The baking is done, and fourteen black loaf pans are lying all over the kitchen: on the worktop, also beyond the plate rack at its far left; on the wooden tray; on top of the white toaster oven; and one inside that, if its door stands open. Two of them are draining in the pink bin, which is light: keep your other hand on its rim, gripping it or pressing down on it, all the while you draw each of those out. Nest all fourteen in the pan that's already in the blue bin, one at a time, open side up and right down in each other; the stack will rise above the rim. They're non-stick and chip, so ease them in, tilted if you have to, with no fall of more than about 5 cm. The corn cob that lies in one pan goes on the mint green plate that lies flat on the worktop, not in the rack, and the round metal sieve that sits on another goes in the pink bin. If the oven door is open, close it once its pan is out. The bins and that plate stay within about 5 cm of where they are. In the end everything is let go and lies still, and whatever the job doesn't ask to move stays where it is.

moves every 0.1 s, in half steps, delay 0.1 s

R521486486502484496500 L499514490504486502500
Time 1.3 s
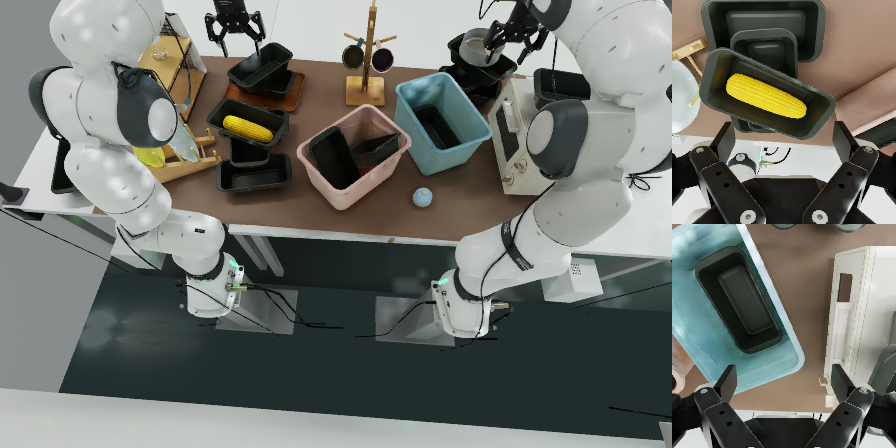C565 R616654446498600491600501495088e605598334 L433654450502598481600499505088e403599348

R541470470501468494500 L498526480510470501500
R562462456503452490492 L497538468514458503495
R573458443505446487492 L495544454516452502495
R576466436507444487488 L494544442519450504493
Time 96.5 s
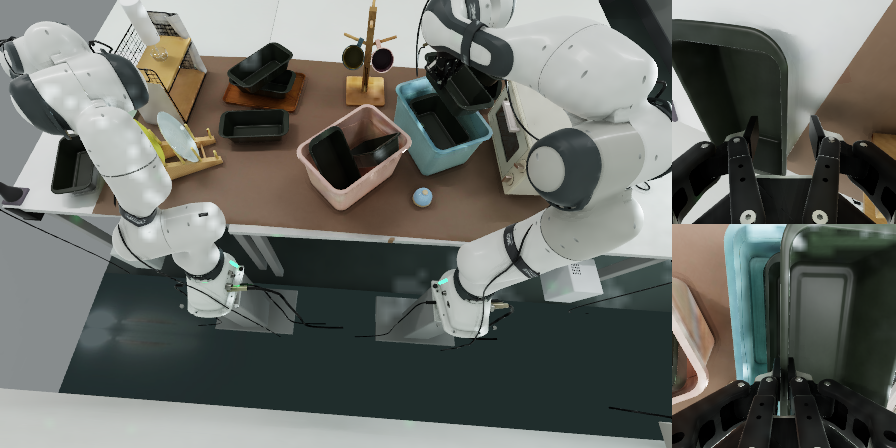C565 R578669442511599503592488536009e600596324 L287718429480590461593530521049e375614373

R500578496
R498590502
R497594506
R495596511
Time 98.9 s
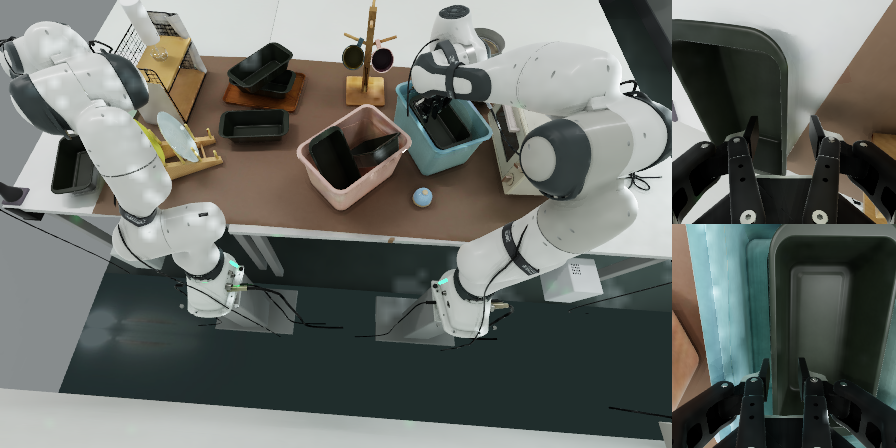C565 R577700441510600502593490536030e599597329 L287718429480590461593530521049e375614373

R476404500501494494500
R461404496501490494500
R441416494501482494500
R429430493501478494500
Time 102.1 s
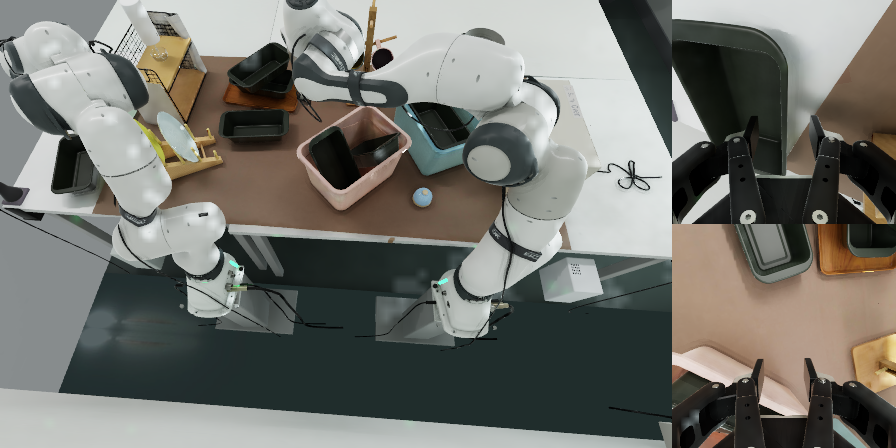C565 R477676437494597525526477594041e575608346 L287718429480590461593530521049e375614373

R411556517506474501500
R415562516506474501500
R421566514506476499505
R423568512506478499505
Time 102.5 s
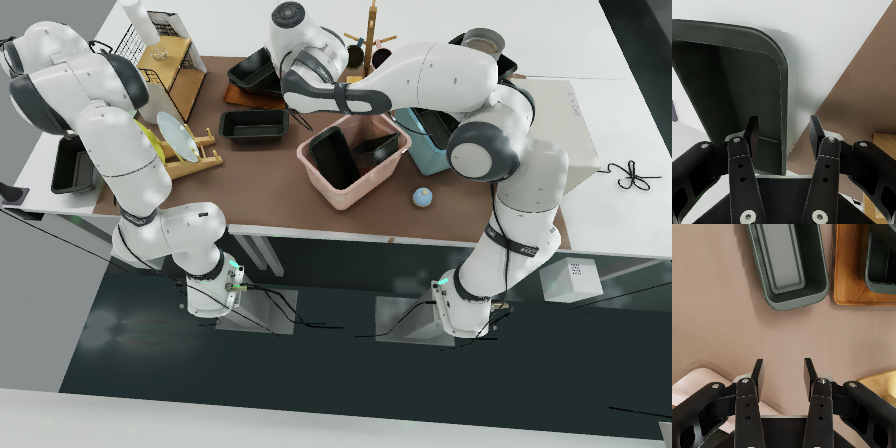C565 R464687438489596526515476596041e569614351 L287718429480590461593530521049e375614373

R423568512506478499505
R423568512506478501500
R425570513506478501500
R425572513506478501500
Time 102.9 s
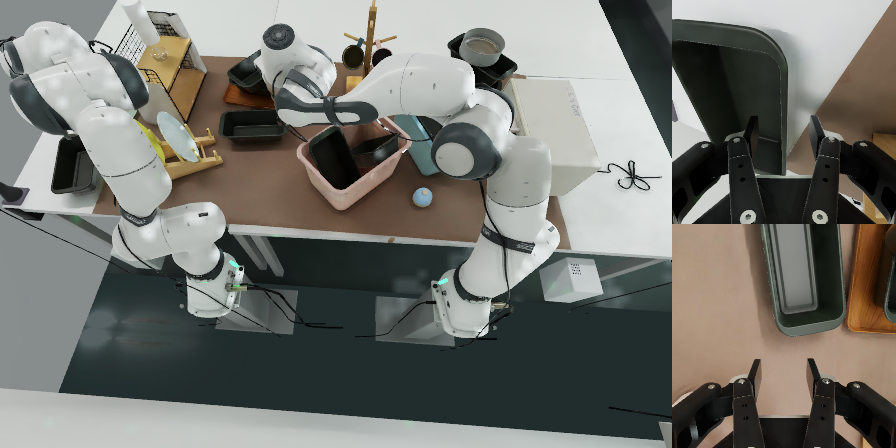C565 R456696437487596526508475597046e564619355 L287718429480590461593530521049e375614373

R443550514506484499500
R447546515506484499500
R451540517506486499500
R453540517506486499500
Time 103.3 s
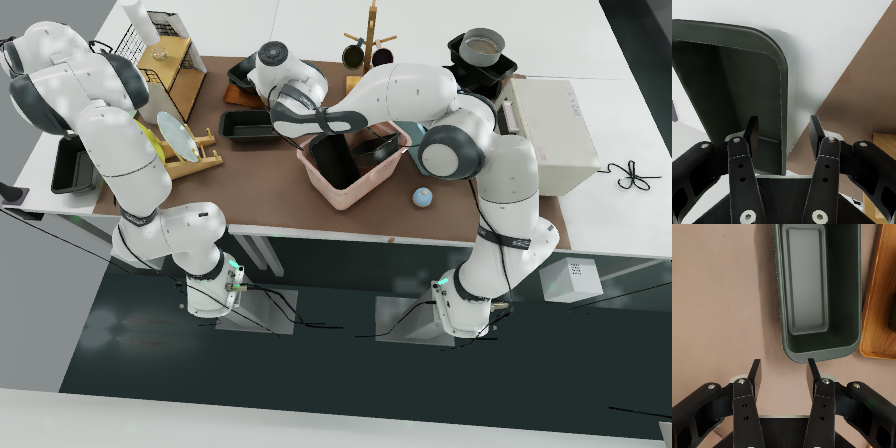C565 R449705437484595525502475597046e560625358 L287718429480590461593530521049e375614373

R463530516506490499500
R467530515506490499500
R472526517506492499500
R474524517506492499500
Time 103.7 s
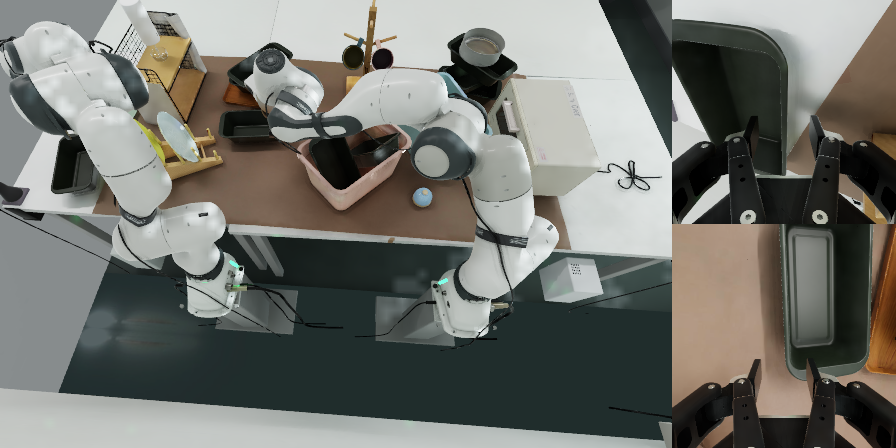C565 R445711438483595525499475597046e558628360 L287718429480590461593530521049e375614373

R476522516506492497500
R476520516506492497500
R476520516506492497500
R476520516506492497500
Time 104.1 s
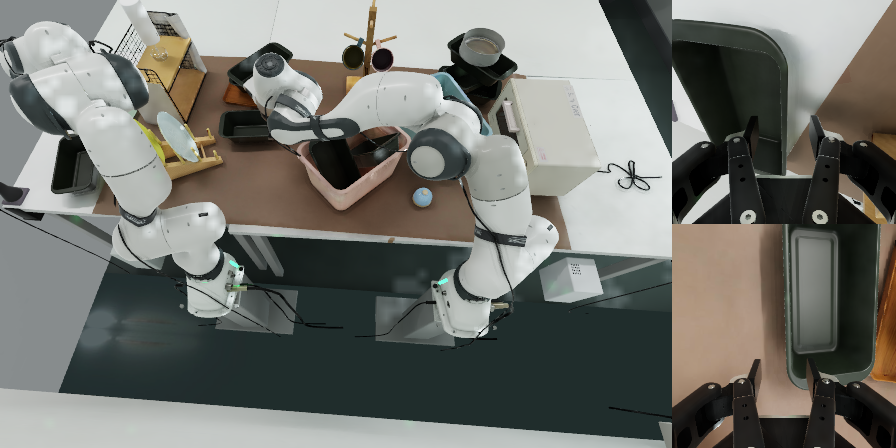C565 R444714438482595524498475597046e556631361 L287718429480590461593530521049e375614373

R477520516506492499500
R479514516506494499500
R483508516508494497500
R485504514508494497500
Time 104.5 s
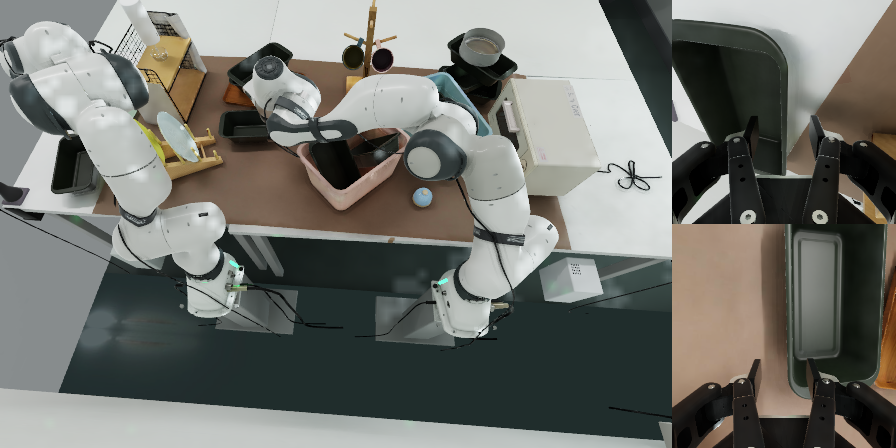C565 R442716438481595524497475597046e555633362 L287718429480590461593530521049e375614373

R487500513508496497500
R487502513506496497500
R489502513506496497500
R489504511506496497500
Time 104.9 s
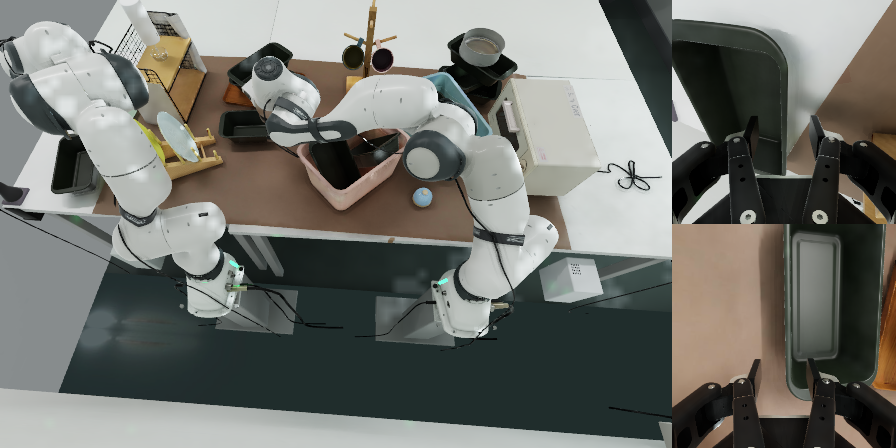C565 R442716439481595525496474596046e555633362 L287718429480590461593530521049e375614373

R493504507
R496502504
hold
R504498502
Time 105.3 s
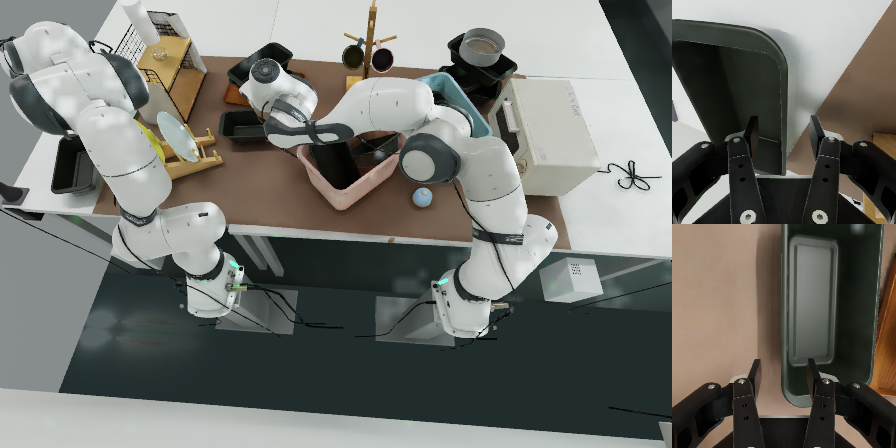C565 R440717440482595527495472596046e553635362 L287718429480590461593530521049e375614373

R506498499
R506498497
R504498498
R504498498
R504498498
R504498498
R504498498
R504498498
R502498498
R502498498
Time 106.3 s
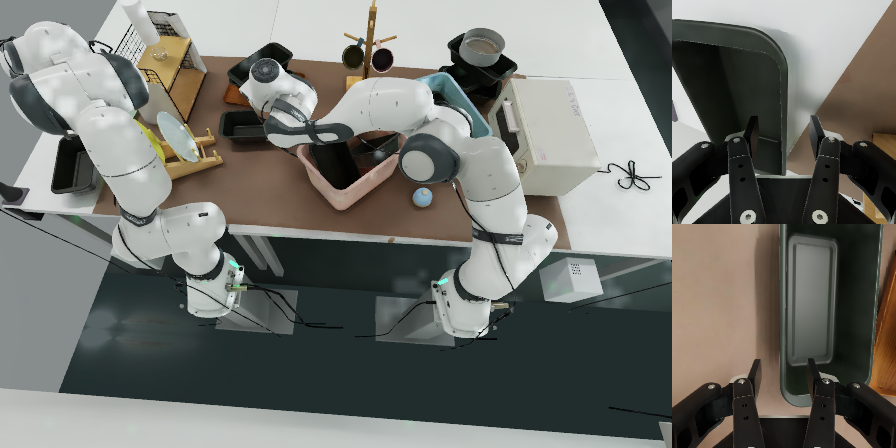C565 R440717440482595527494472596046e553635362 L287718429480590461593530521049e375614373

R502498498
R502498498
R502498498
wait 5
R498518502 L495524488
R495536507 L490548479
R491552511 L485568471500502500500
R487566515 L485582465
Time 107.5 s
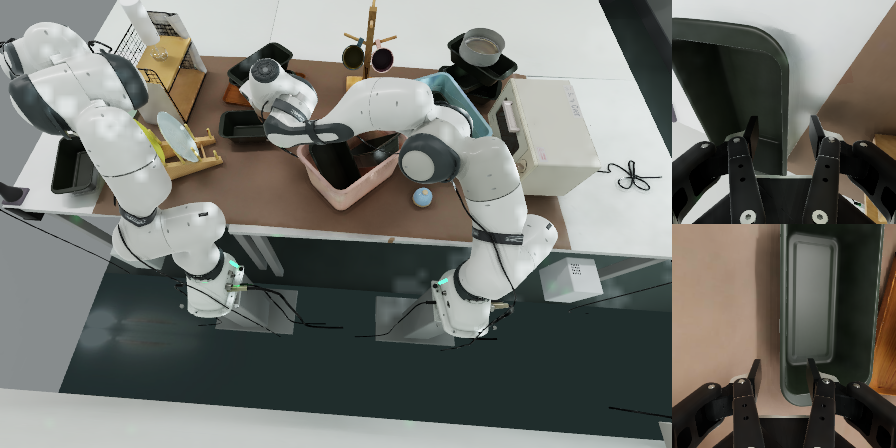C565 R441718440483595526494472596046e553636362 L286720427481590461593529521049e375614373

R482568522 L487568473500502500487
R476564526 L492546485500502500487
R474546527503500506490 L495526492500502500488
R474528525505500506490 L498516498
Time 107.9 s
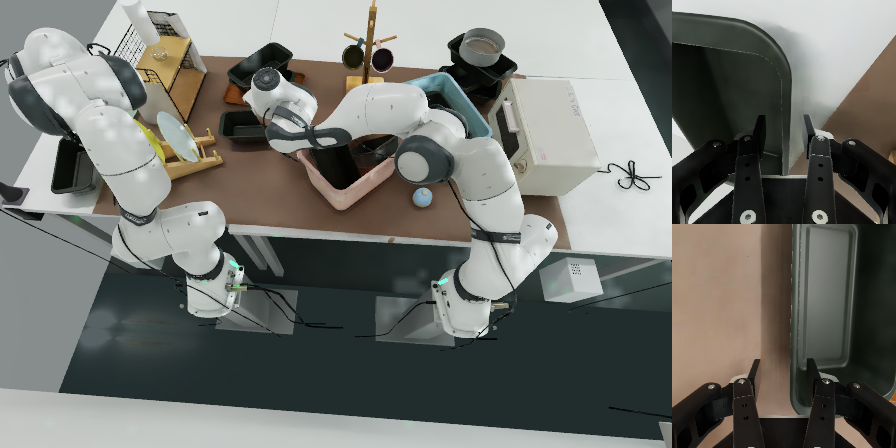C565 R441727441484596524494474596046e552639363 L284727424481590461593529521036e374615373

R476516522505500506490 L498514498500502502464
R478508520505500506500 L498516498500502502464
R479506516505500506464 L500514498500500502466
R479508516505500506464 L500512496498500500482
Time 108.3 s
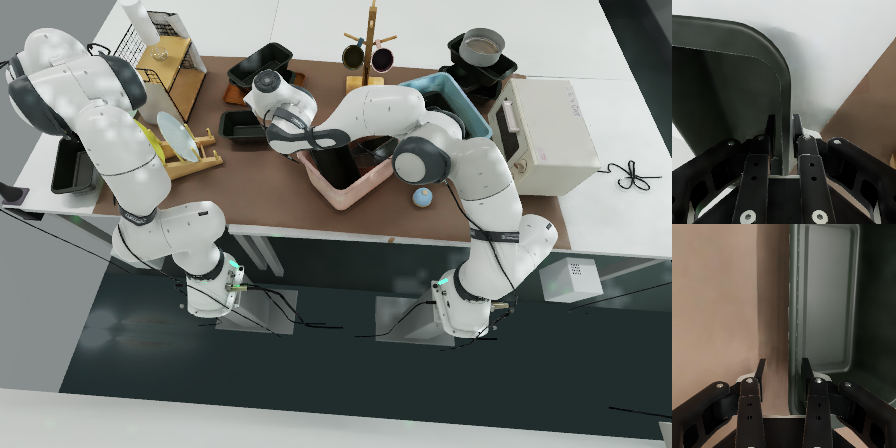C565 R441728441484596524494474596035e551641364 L284728424480590462593529521013e374615373

R479510514504500504466 L498508498498500500492
R483512514504500504483 L498510498498500500492
R487512509502500502492 L500480498498500500492
R491512507502500502492 L504452498
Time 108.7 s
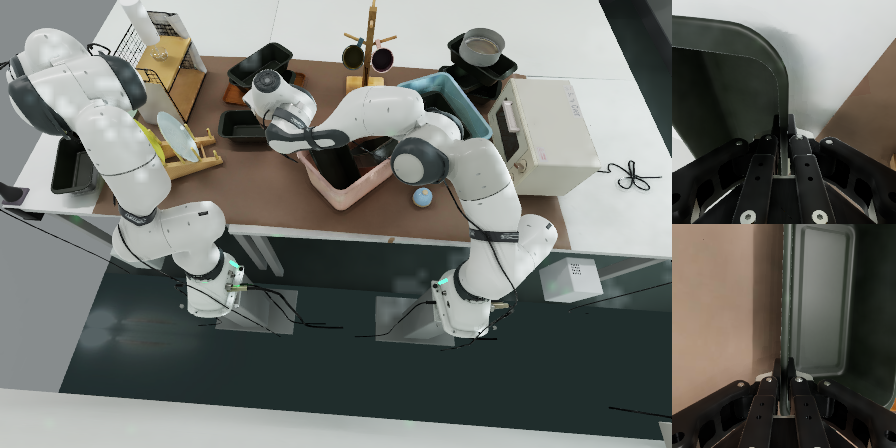C565 R439728443482595525495473596009e551642364 L284728424480590462593529521008e374615373

R492486505502500502492 L508422497498502500492
R494460503 L512394497
R496432502 L518370498498506502492
R498406500 L522360496498506502492
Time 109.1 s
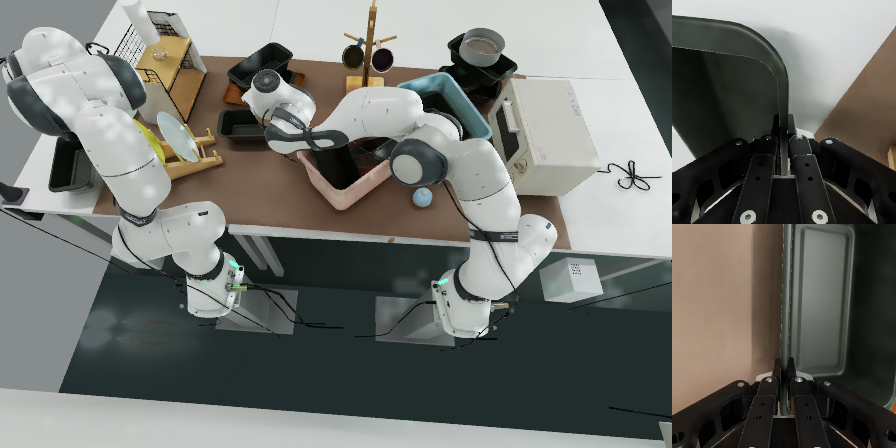C565 R438727443482595526495472596009e550642364 L285724424481590462594528520008e374613372

R504390496 L527360493498508502492
R507380489 L529364489496508502492
R510378483 L531368487496510502492
R510380479494500499492 L533370487496510502492
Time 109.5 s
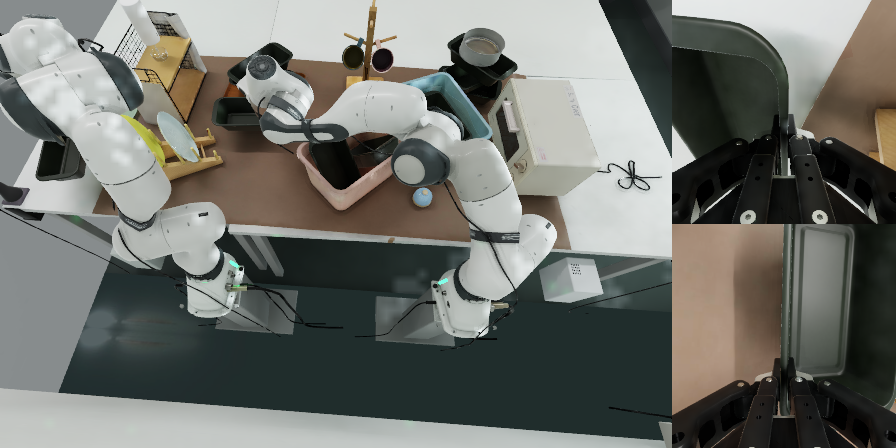C565 R438714446482594529496469595009e551640363 L288709425479591463594528517008e378608365

R516384476492500499492 L535372487496510502492
R521388472490502499492 L537372486496510502492
R537396466490506501492 L539374486496512504492
R551402463490510501492 L543376488496512504492
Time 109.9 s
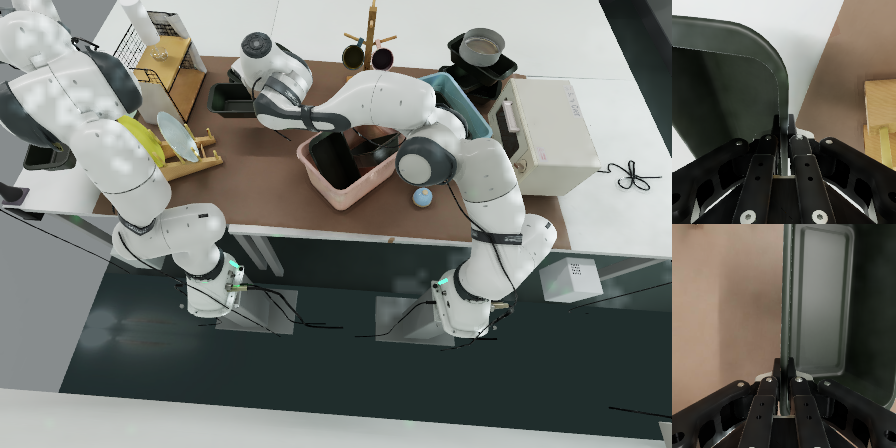C565 R439699446483594530497469595009e552636361 L293695425478591464595528513008e381604359

R568410457490514501492 L551378487496514504492
R584420452488518501492 L555380485496516502492
R597428448488522501492 L561384482498518502492
R605432443488524499492 L564388480498518504492
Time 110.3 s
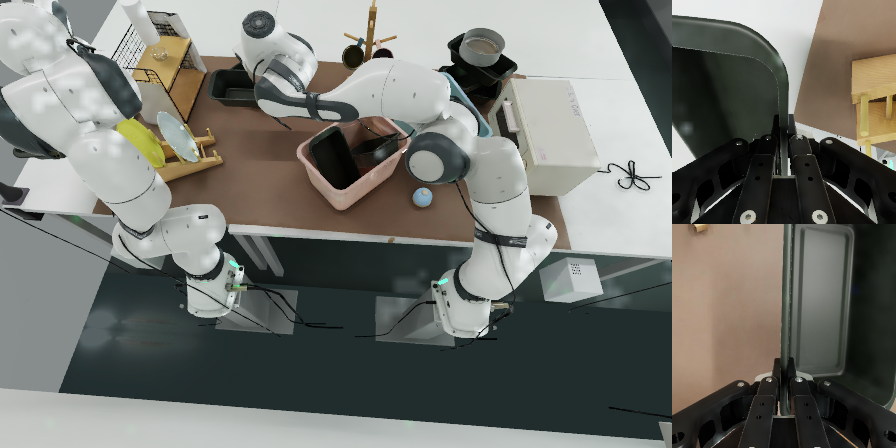C565 R445687445483594531502469595009e556628358 L299682425475590466596529506008e385601352

R609436441488524499492 L572396479498520504492
R608436437490524499492 L578404474498522504492
R608438437490524499492 L586416471498524504492
R608440437490524499492 L589424469498526504492
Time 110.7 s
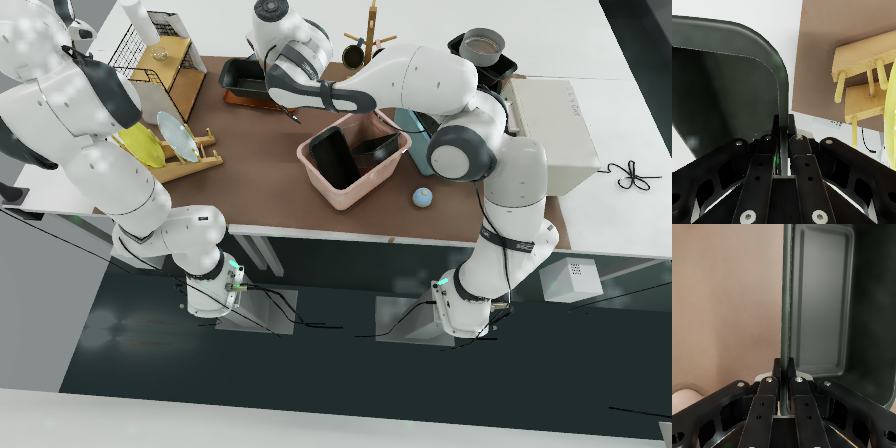C565 R457677442487594531512471595009e565617353 L310670426471591469596529495008e388598343

R611442439490524501492 L593432467498526504492
R611442441490526501492 L595440464498528504492
R613448443490526501492 L595448463499528506492
R615452440490528501492 L597456462499528506492
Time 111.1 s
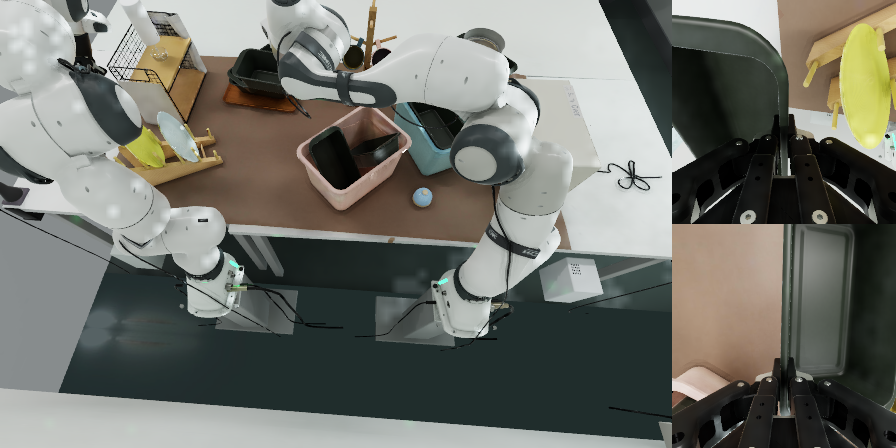C565 R468669439489595531520472594009e572610347 L322664426468591473594529484008e391596336

R617464442490528501492 L597462462499528506492
R621472442492528501492 L595466463499530506492
R625482441492530501492 L593468461499530506492
R627490441492530503492 L591470461499530508492
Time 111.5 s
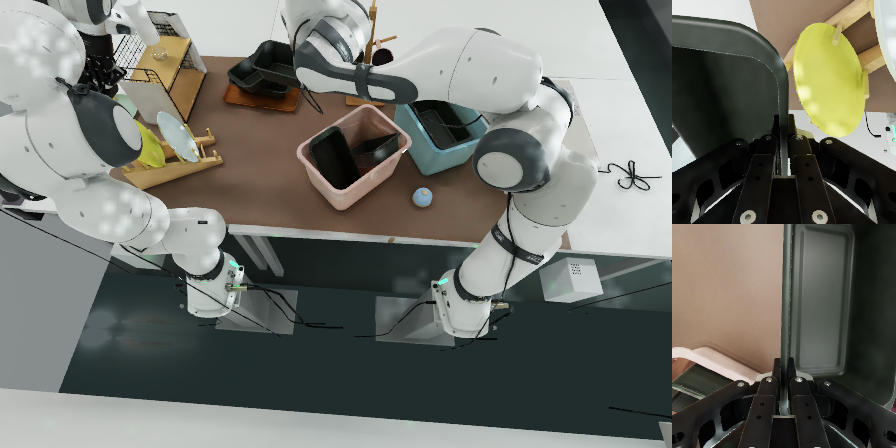C565 R481663436492595530531473591009e579604340 L337663426464591477591529471008e394596327

R627496441492530503492 L589472461501530508492
R627498443492530503492 L589472463501528508492
R623500446492530505492 L587472465501528508492
R621500448492532505492 L587472467503530508492
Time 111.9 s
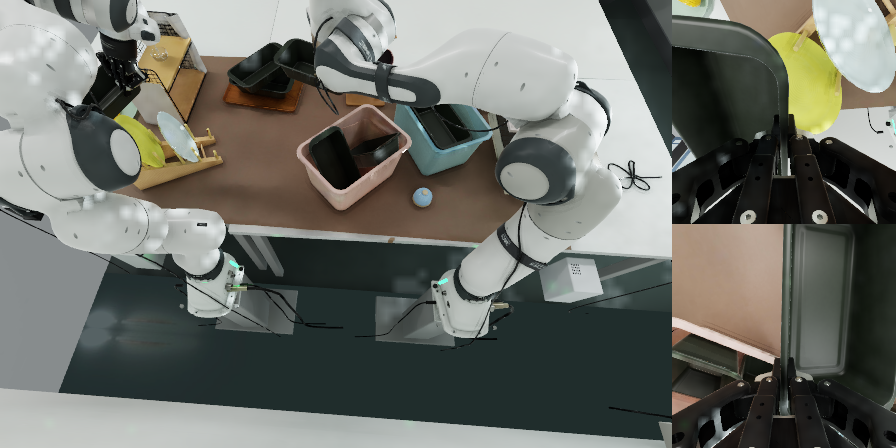C565 R498661434497596529543475587009e587599331 L354662425460590483585529456008e396596318

R622502450494532505492 L585472467503530506492
R620502450494530505492 L585472467503530506492
R618504450495530507492 L585474469503528506492
R618504452495530507492 L588476471504528504492
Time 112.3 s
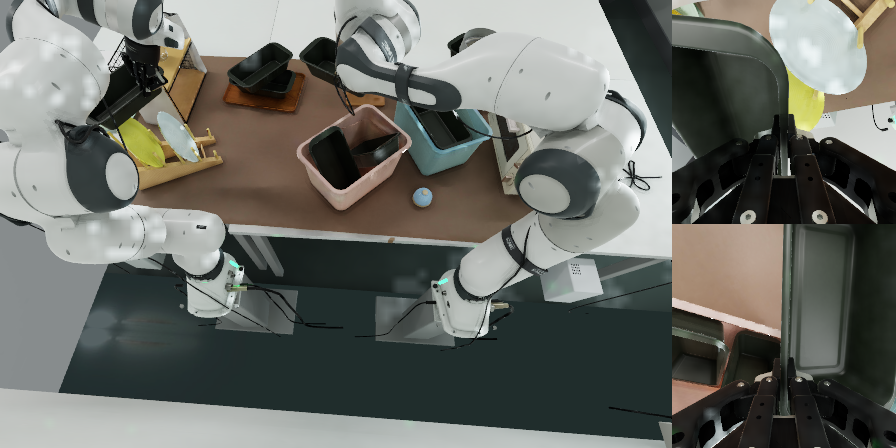C565 R511661432500596529553476581009e592596324 L366662424457590489578530445008e396597313

R618504454495532507492 L590476471504528504492
R616506454495532507492 L592478473504528502492
R614510455495530507492 L592478473504528500492
R612512455495530507492 L592480475504528500492
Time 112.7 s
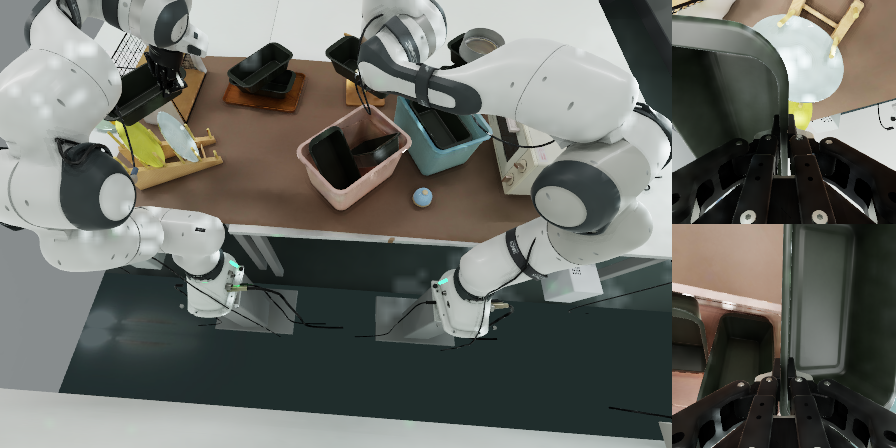C565 R527661432503596528563476574009e596595317 L380662424454589495569532435008e396598309

R612514457495530509492 L592480477504528500492
R610514457495530509492 L592480477504528500492
R609516459495530509492 L590480479506528499492
R607518461495530509492 L591482481506530499492
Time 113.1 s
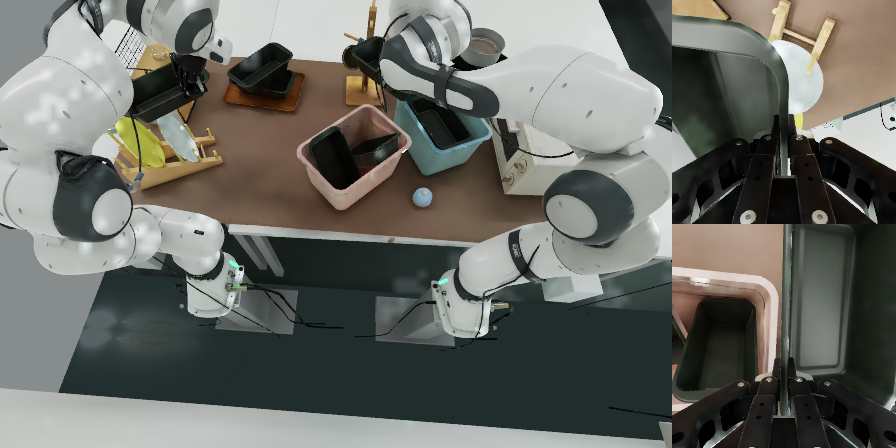C565 R542662432506596527572477566009e600595311 L395662423454589501559532425008e395598307

R603522462497530508492 L589482481506530499492
R601524462497530508492 L589482481506528499492
R599526464497530510492 L589480481504528500492
R599526466499530510492 L589480483504528498492
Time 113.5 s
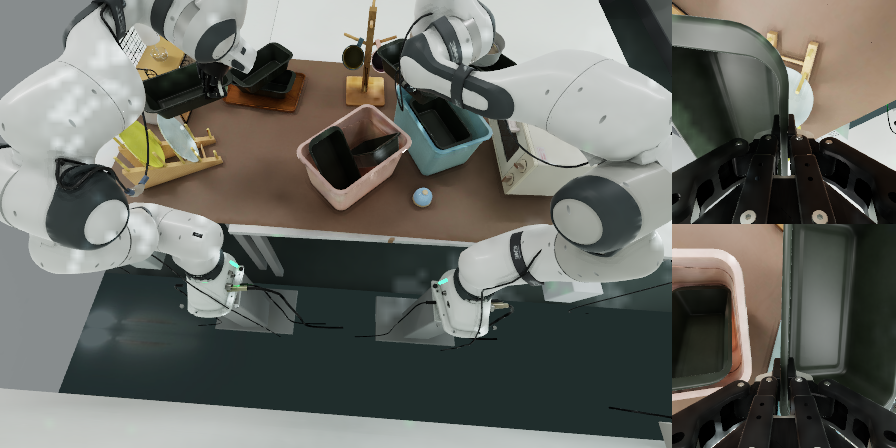C565 R558664432509597524580479557009e603595307 L410662423454589509547533418008e395598306

R597526468499530510492 L589480485504528498492
R596528470499530510492 L589482489504528498492
R565522467501522508492 L562482492504520500492
R559520470501522508492 L558482494502518500492
